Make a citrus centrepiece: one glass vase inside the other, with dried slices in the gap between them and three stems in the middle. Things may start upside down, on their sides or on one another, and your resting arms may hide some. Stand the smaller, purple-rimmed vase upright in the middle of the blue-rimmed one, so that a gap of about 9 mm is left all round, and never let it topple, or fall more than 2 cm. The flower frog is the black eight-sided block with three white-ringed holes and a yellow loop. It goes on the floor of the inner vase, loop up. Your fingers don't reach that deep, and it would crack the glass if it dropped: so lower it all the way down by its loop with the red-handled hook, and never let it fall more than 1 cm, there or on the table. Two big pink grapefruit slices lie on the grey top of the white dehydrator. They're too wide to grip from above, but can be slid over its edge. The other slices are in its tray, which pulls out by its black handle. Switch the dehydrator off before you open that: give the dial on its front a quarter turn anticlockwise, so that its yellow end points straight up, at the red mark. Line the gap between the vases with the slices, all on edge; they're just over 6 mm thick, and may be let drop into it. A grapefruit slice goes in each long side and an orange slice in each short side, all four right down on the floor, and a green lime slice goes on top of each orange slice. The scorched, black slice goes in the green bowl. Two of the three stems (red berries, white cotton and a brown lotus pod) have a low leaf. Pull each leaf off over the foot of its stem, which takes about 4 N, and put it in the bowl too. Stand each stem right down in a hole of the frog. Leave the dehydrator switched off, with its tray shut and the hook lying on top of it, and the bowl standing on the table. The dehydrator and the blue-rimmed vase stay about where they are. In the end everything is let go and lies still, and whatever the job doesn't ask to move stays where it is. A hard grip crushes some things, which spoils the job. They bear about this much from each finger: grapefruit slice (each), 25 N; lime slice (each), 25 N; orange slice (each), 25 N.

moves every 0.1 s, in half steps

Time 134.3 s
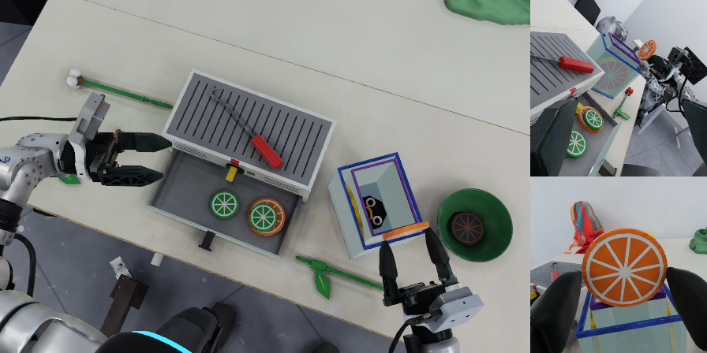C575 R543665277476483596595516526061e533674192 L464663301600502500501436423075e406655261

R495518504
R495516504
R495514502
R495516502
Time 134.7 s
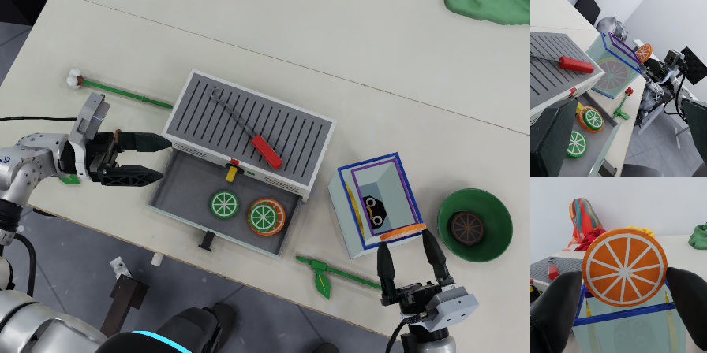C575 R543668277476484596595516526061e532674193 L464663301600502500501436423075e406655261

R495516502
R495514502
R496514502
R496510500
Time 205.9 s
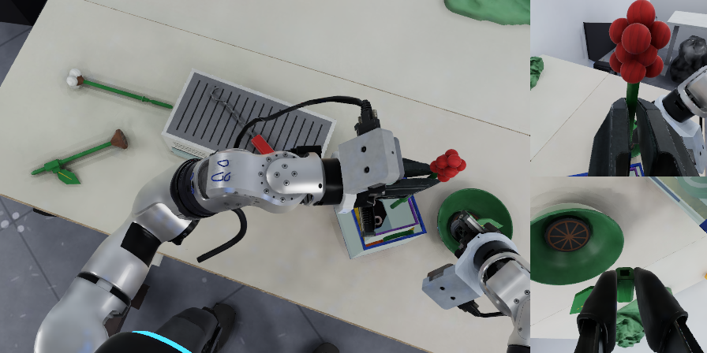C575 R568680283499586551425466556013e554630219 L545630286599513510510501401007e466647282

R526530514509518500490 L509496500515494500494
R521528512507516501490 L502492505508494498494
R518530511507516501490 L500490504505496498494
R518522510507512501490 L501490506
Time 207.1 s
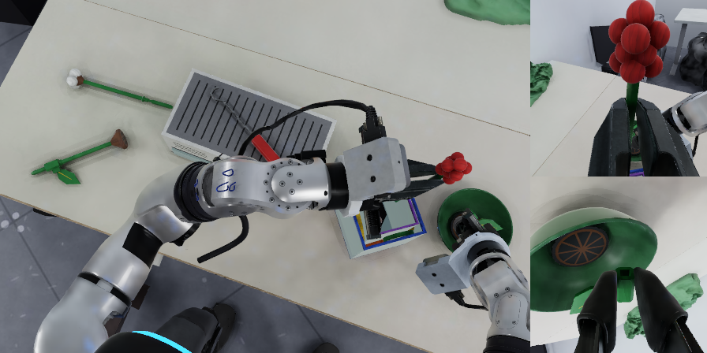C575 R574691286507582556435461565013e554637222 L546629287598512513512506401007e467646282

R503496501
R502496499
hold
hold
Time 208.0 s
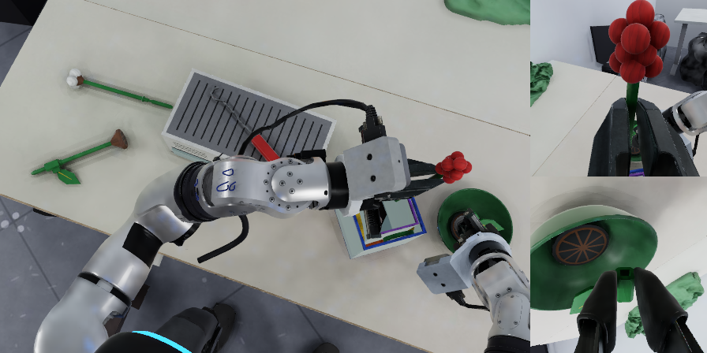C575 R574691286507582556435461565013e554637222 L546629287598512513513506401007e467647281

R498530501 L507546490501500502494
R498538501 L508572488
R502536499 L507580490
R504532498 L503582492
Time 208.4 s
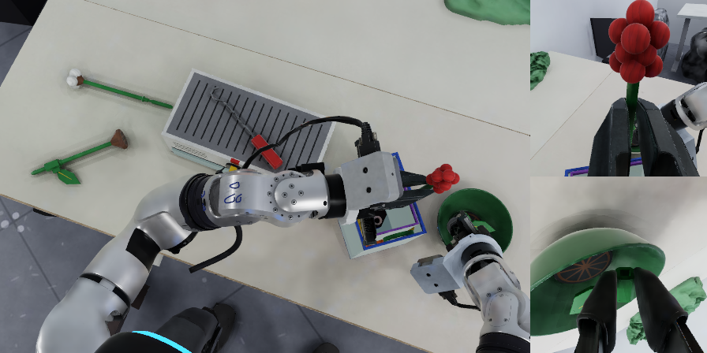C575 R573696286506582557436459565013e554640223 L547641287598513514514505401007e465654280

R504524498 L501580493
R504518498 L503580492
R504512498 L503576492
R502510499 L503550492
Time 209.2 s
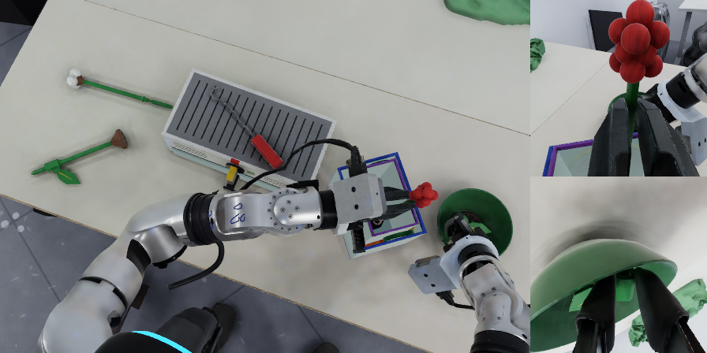C575 R573699286507582557436460565020e553641223 L547657287598512514513507401007e460664277

R502504499499500498512 L500508496
R504502498 L500508496
L499506494
L500504496
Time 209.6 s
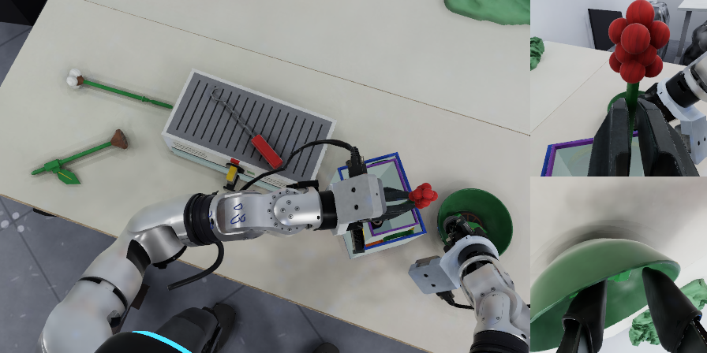C575 R574699286507582557436460566026e553641223 L547657286598512514513507401007e460664277

L500502496
R497482497
R498468496
R497458497
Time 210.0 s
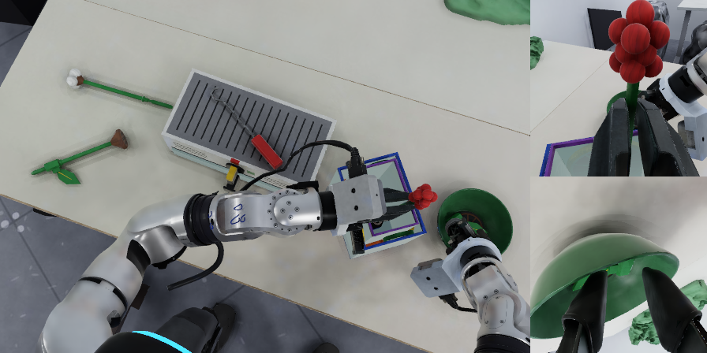C575 R574696285508583556435462566026e554640222 L547657286598512514513507401007e460664277

R495468504
R495472504
R497474503
R499470503
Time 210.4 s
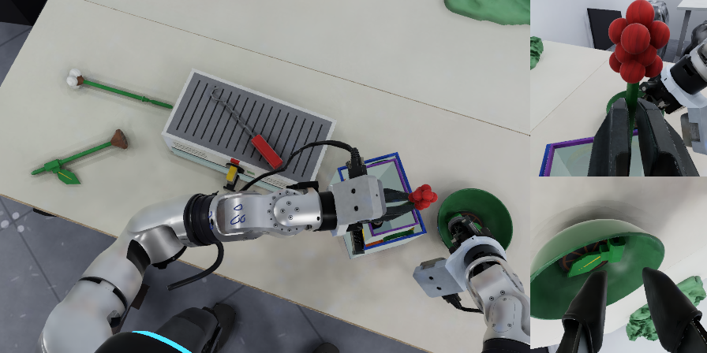C575 R573693285508583555435462566026e554637221 L547657286598512513513507401007e460664277

R499474503
R497474503
R499474503
R499474503
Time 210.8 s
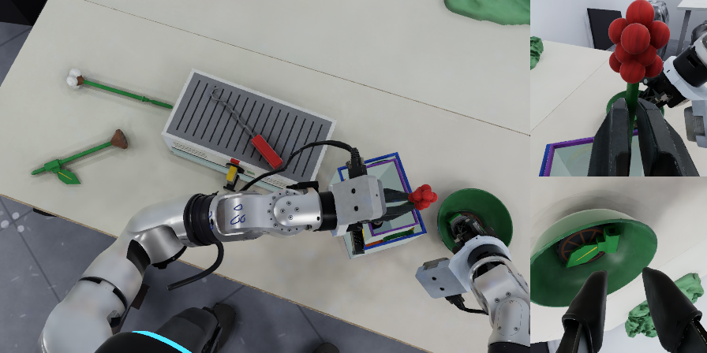C575 R573690284508583555435462566026e554636220 L547657286598512513513507401007e460664277

R499480503
R497486503
R498490505
R498490505
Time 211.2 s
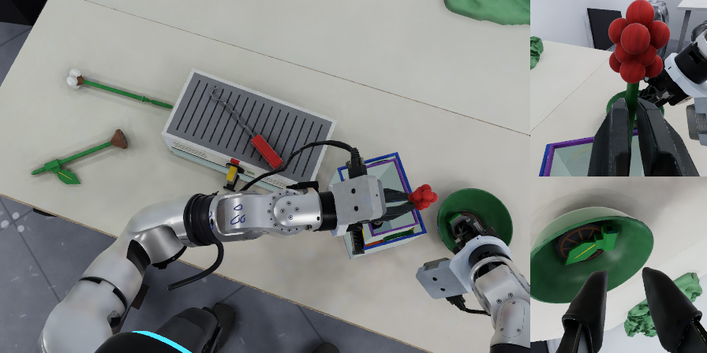C575 R573689284507583555435462566026e554635219 L547657286598512513513507401007e460664277

R501490506
R501490506
R500492504
R501496502
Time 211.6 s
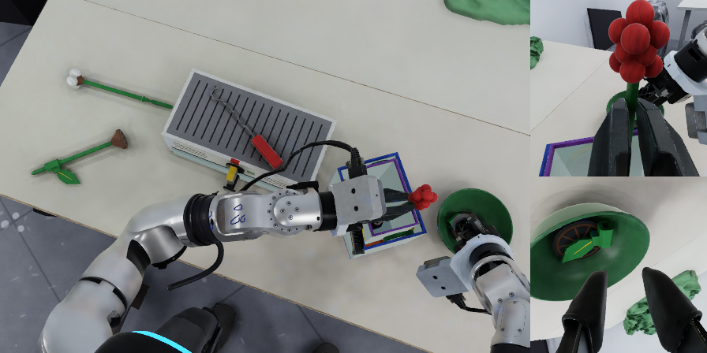C575 R573688285507582556435461566026e554635219 L547657286598512513513507401007e460664277

hold
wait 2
L499506498
L497512497
L498518496
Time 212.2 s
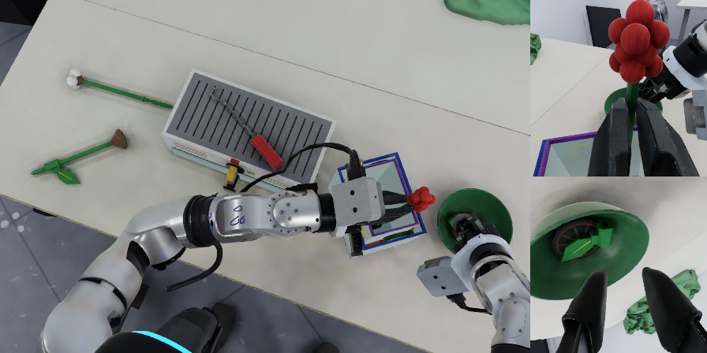C575 R573687285507582556435461566026e554635219 L547659285598513513512506401007e460665276

L499516498
L501514502
L501516502
L499518503
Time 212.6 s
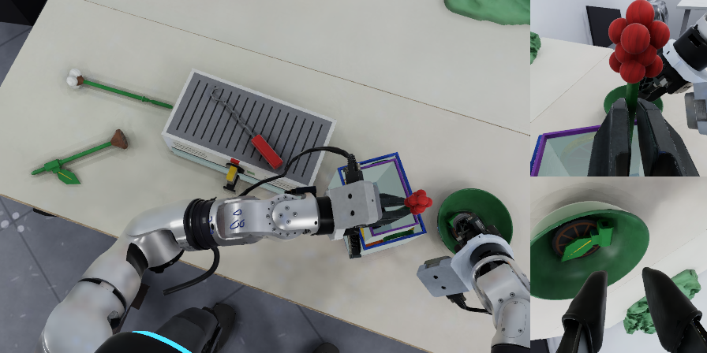C575 R573687285507582556435461566026e554635219 L547662285598512513513506401007e459666276

L499520503
L501514502
L502508504
hold
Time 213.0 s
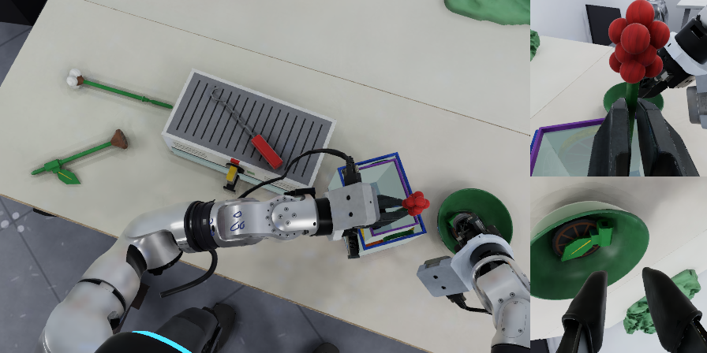C575 R573687285507582556435461566026e554635219 L547663285598512513512506401007e459667275

L499502503
L499504503
hold
L501502502500500500514
L501502502500498500512
L499502503498498501509
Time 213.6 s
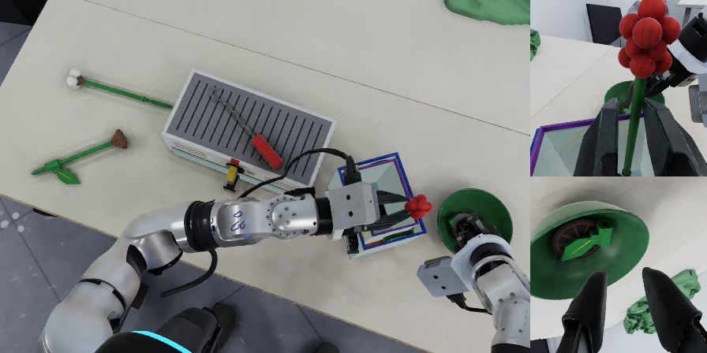C575 R573687285507582556435461566026e554635219 L547664286598512513513506401017e459667275

hold
hold
hold
L483494497
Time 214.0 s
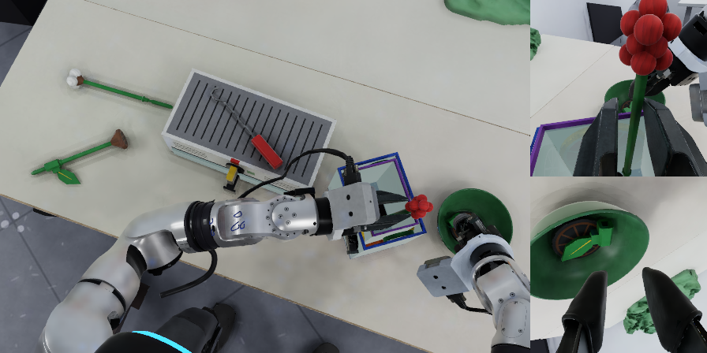C575 R573687285507582556435461566026e554635219 L546664286598513514513506401017e459667275

L469490494
L466488493
L472482491500502500532
L473480495500502500532
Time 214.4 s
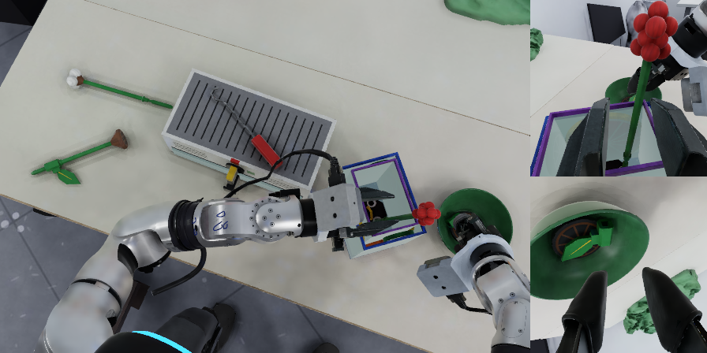C575 R573687285507582556435461566026e554635219 L541662285598513514513507401037e454668276

L472478495500500500520
L472478495
L482484495
L492492497
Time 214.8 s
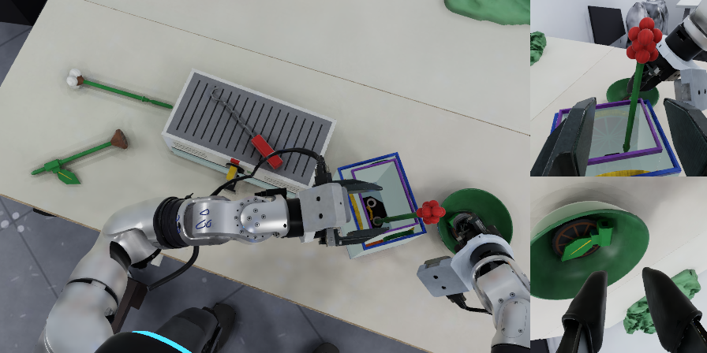C575 R573687285507582556435461566026e554635219 L537659284598513514513507401049e451667277

hold
hold
hold
L473508512497502508481
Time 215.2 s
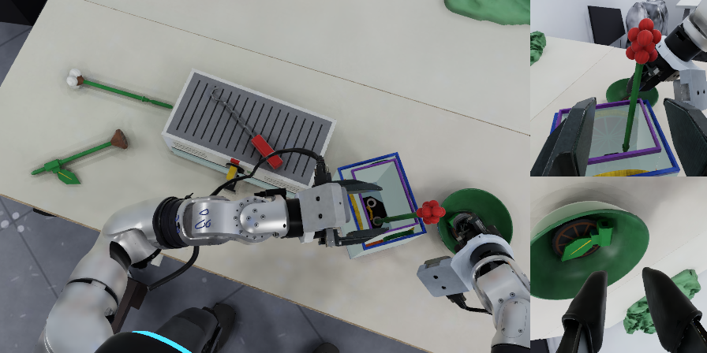C575 R573687285507582556435461566026e554635219 L536659284598513514513507401045e450667277

L445514523495502518481
L426518530496504524488
L449510514495504518500
L450512516494504520500
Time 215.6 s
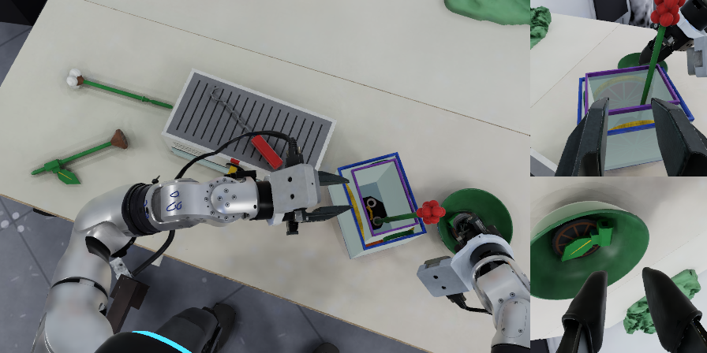C575 R573687285507582556435461566026e554635219 L526662289596524514513507401030e443664279

L442514522493504523500
L425516534494502529500
L426512532491500528500
L426514532491500528500
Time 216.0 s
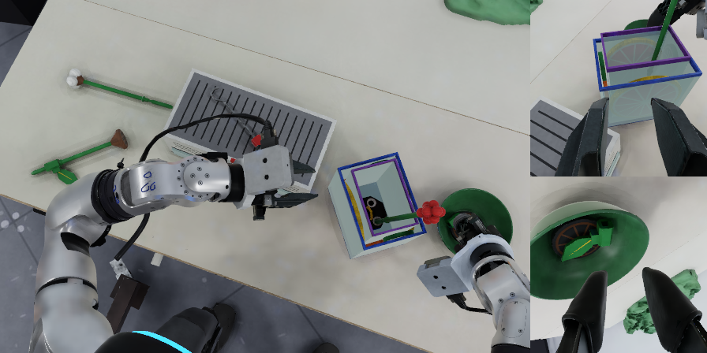C575 R573687285507582556435461566026e554635219 L513665294590542511510504401030e434658281

L427516533489498529500
L426516536490496531500
L425514534489496529500
L425516534489496529500
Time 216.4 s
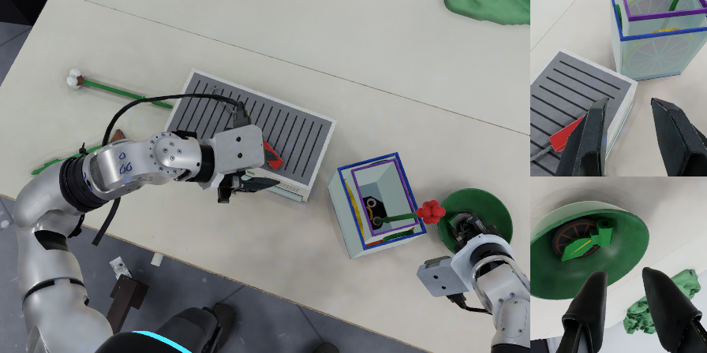C575 R573687285507582556435461566026e554635219 L500668299581558509510500401030e427651281

L424518535489494529500
L423520538490492531500
L426520536492490530500
L424520537490488531500
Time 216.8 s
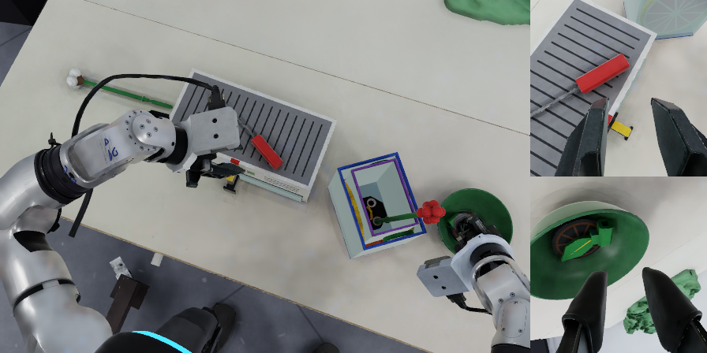C575 R573687285507582556435461566026e554635219 L488671304570571507513497401030e423644280

L420522537491488533500
L422520536492486530500
L421522534490486531500
L419522535490486531500
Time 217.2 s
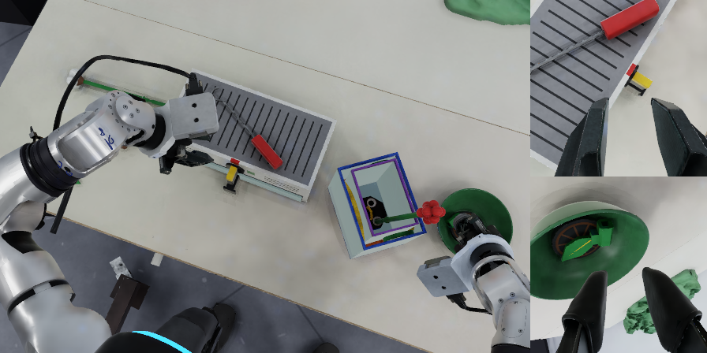C575 R573687285507582556435461566026e554635219 L476674309556583506519495402030e421640280

L424522535492486530500
L421524534493486532500
L417526534493484532500
L418524531494484531500
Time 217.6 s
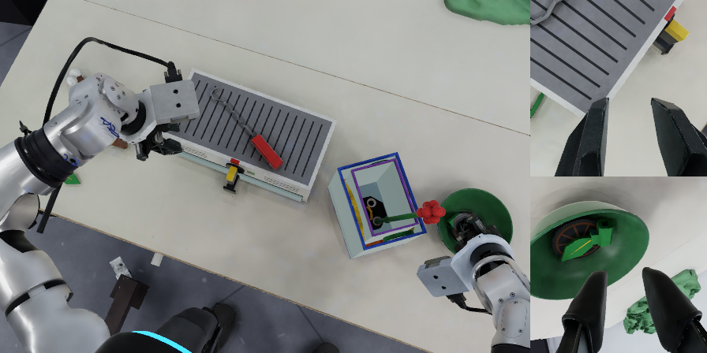C575 R573687285507582556435461566026e554635219 L463678313540592505526494404030e421637279

L418528529494486529500
L418530527494488529500
L411532527494486531500
L412536523496488530500
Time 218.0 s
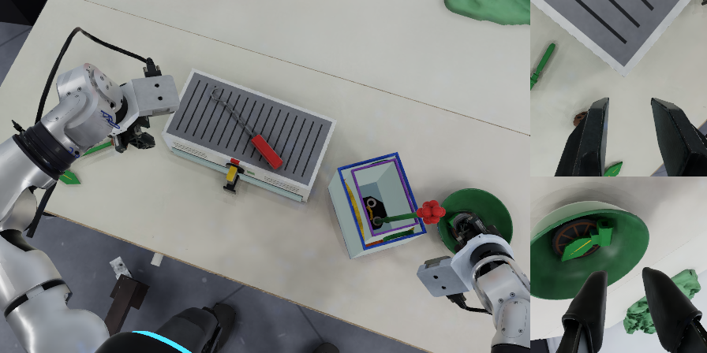C575 R573687285507582557435461566026e554635219 L451683316524597502532495405030e421636279

L413540520495488528500
L416542519496490526500
L434534515498492521500
L445530510499494516500
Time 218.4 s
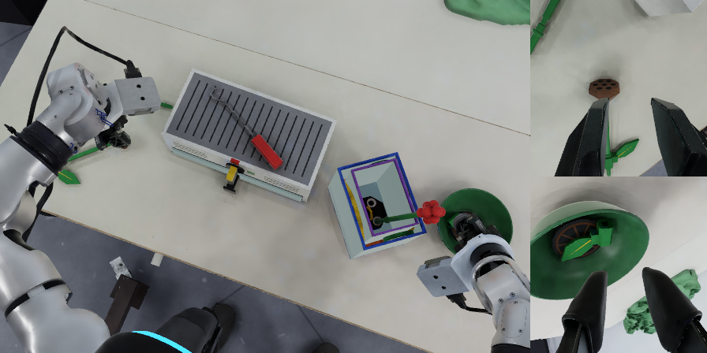C575 R573687285507582557435461566026e554635219 L439689318511599501535497407030e421638279

L453528508500494513500
L453528508500494513500
L459522508500494513500
L464518508501496511500
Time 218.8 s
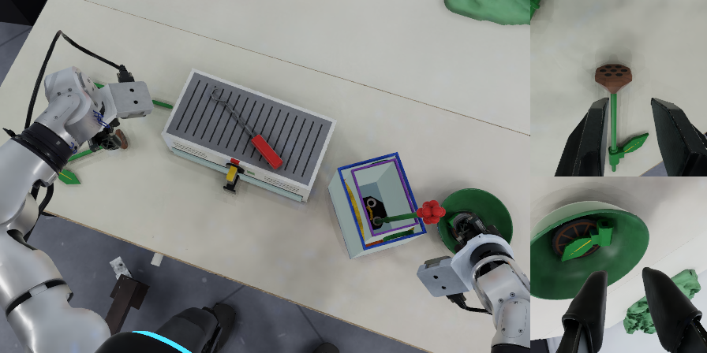C575 R573687285507582557435461566026e554635219 L434694319506600499537497407030e421639279

L468514506500496509500
L471512504500496509500
L473512504500496509500
L473512504500496509500
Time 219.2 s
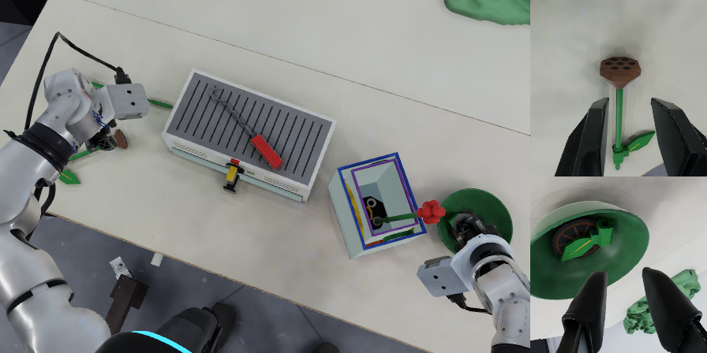C575 R573687285507582557435461566026e554635219 L432696319503600499537498407030e421640280

L471512504502496508500
L475508503501496506500
L479504503501496506500
L482500504502496504500
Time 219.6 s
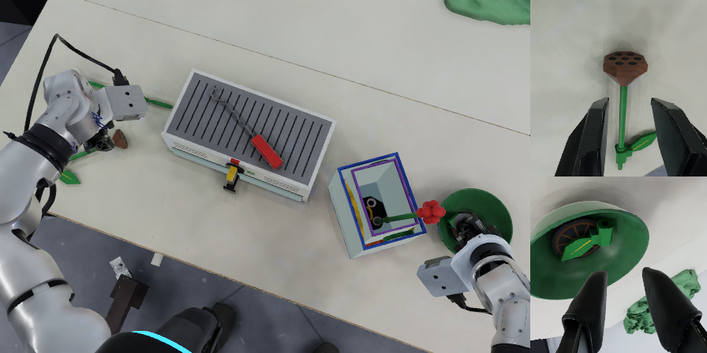C575 R573687285507582557435461566026e554635219 L430697319501600499537498407030e421641280

L484500503502496504500
L486500502
L486498502502494504500
L487498501
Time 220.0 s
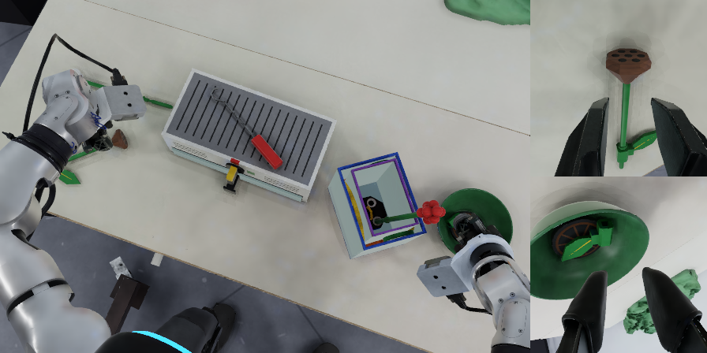C575 R573687285507582557435461566026e554635219 L429697320500600499537499407030e421641280

L489500501
L494500501
hold
hold
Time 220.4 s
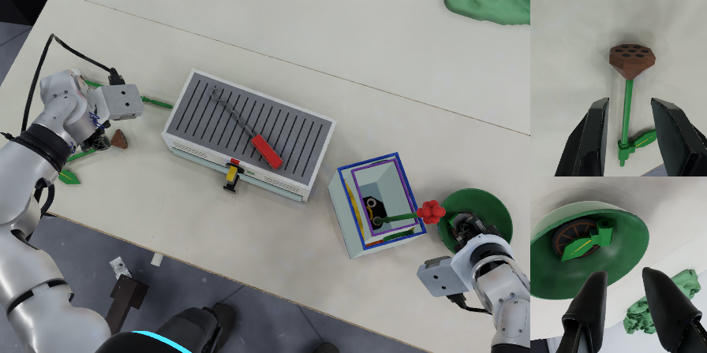C575 R573687285507582557435461566026e554635219 L428697320500600500538500408030e421641280

hold
R492496493505502515509 L498526501
R486492484509504529509 L497550499
R479490479513508542506 L502546499
R476488480514508544500 L508524503
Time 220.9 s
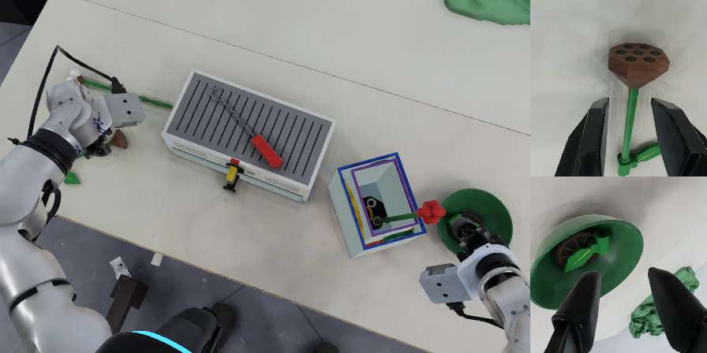C575 R571687282496580560445448565035e555635217 L426704319497600499539500408030e422644280

R476486480515508546500 L509508505
R476484480515506546500 L507504501
R475484479515506546500 L509502500498502496470
R474484477515506546500 L506500499498502496470
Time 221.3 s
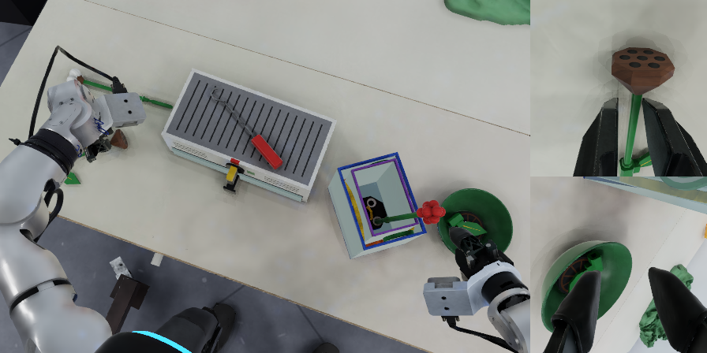C575 R567685278479572567463431562035e555635214 L427705320498600500539501408012e422645280

R474484477515506546500 L506500499499500498483
R472484478515506546500 L506500499499500498495
R472484478515506546500 L506500499499500498495
R470484478515506548500 L506500499499502498495
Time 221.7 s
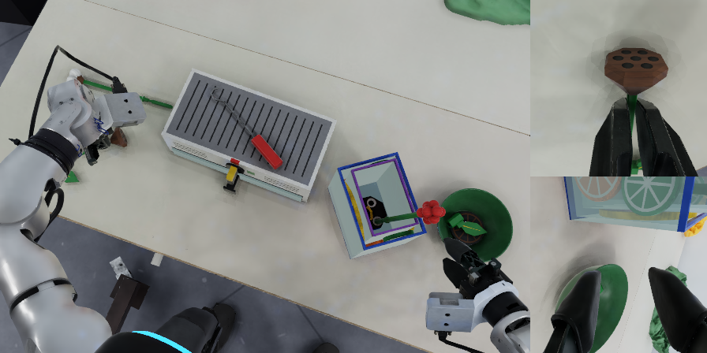C575 R563683274464558573485419557035e555637212 L427705320498600500539500408006e422645280

R468484479517506547500 L506500499
R465486481516504545500 L504500500
R462486480515504546500
R461484483515504546500
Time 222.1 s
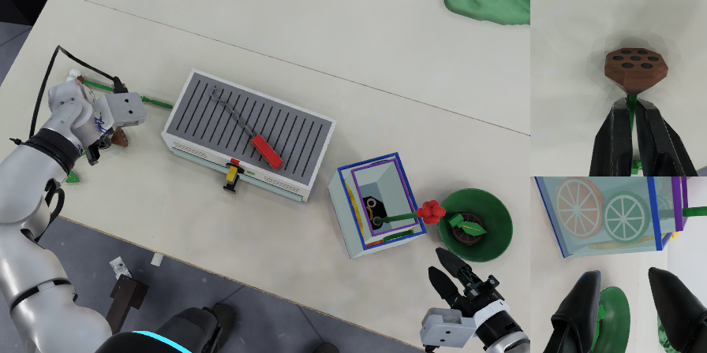C575 R557681271453541579509414550035e555640209 L427705320498600500539500408006e422645280

R458486484515506548500
R452488487515504548500
R449486490515504548500
R448484493515506546500
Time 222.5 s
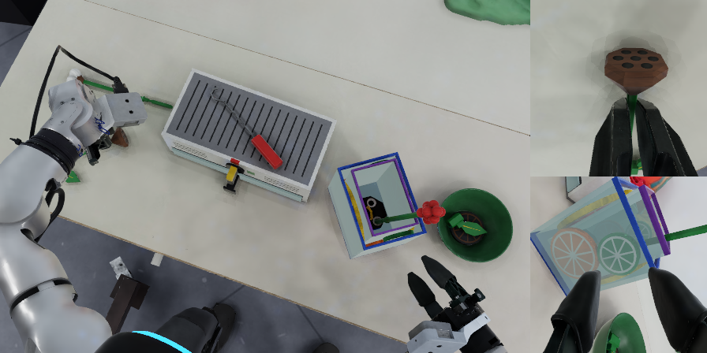C575 R549679268448520583533415542035e555643207 L427705320498600500539500408006e422644280

R448482493515508546500 L500470500
R448484493513510547500e495518474 L500440500
R468488497508508532500e495514480 L495450498
R472486502507506525500 L511458495502494495495
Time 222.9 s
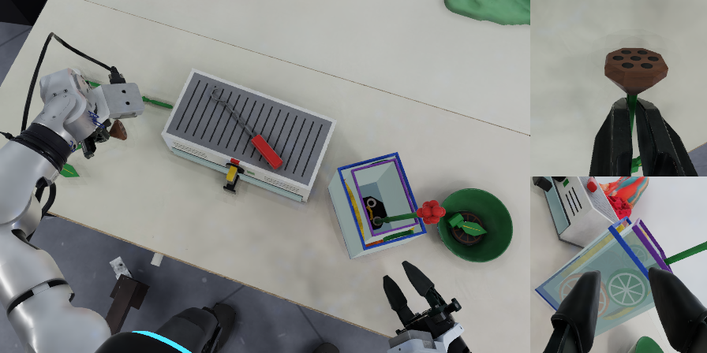C575 R542678267449504586553423535035e554645203 L429697320501600500538500407006e421641280

R470486503506506523500 L534456498502490486495
R465494496503508531500 L552438503507488477495
R474496496502506523500 L538456500503492483495
R475496498499508522500 L540460495503492483495
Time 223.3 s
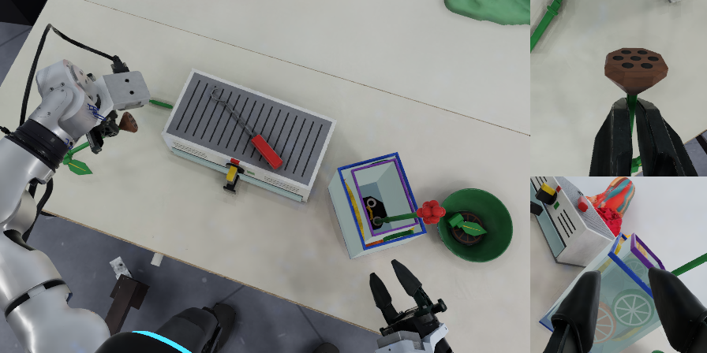C575 R537675267452494587564429531035e554645202 L436689320511599502542498409006e421638279

R471496498498508525500 L550456495503494479495
R463494497499510531500 L563444493505494473495
R474498496497508523500 L542460496502496481495
R472502495495508522500 L546466490502500481495
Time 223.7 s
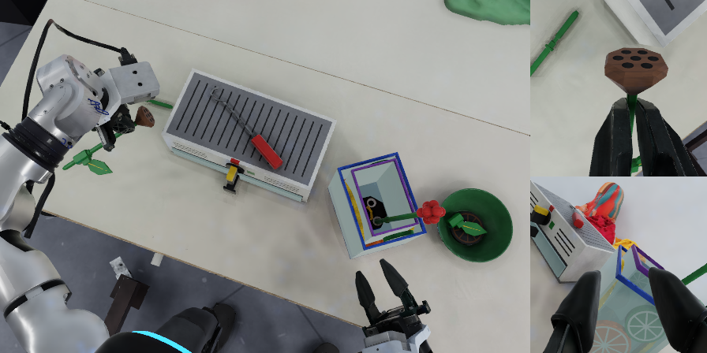C575 R532673267456487589573437527035e553646201 L445682319522597505544494410006e421636279

R468502497492510526500 L555466486503502479495
R461502496490512531500 L571456483503506472495
R459502501486512533500 L574456479504508470495
R458506504483512534500 L574458475505510467495
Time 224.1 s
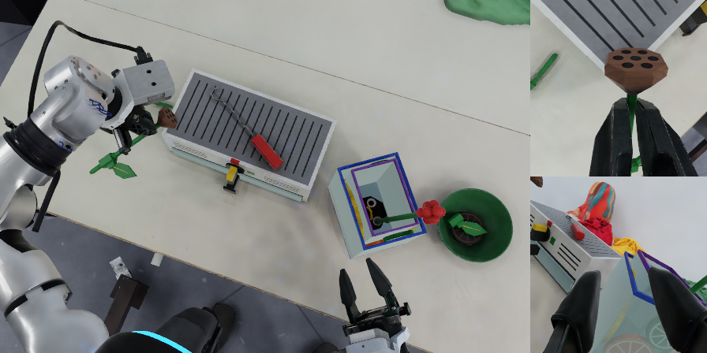C575 R526672268465485592584450524035e553647200 L457676316538592504539488409006e421635279

R462508504484512532500 L563466475505510472495
R460512505482512532500 L564466473506512469495
R459514508478512534500 L568466471507514466495
R466512507480510529500 L556472474505512472495
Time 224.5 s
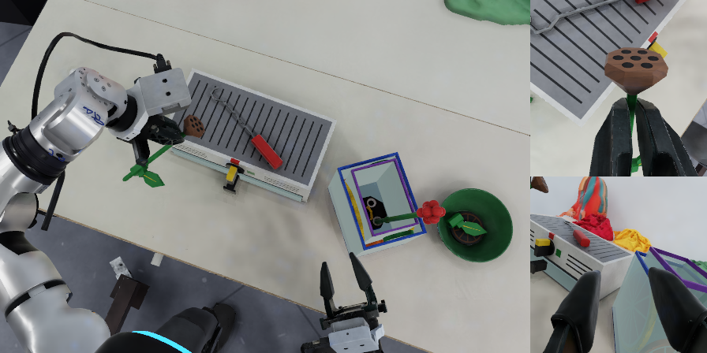C575 R521673270474487596592467520035e552649200 L468671311554584502530483406006e420637279

R467514509478510530500 L559468475506514471495
R463514510477510532500 L562466472507514468495
R466514507482508528500 L549472478505512473495e497506497
R467514509480508529500e490532502 L553468476508512470495e494506496
